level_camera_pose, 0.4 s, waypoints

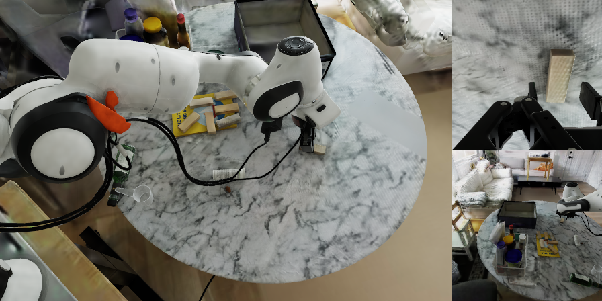R 252 725 399, 31 95 -10, 23 3 97, 50. Camera 774, 1 89 46, 100 -1 0
R563681350531595490523503597050

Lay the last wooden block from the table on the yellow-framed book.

R567690351533594492522501598050
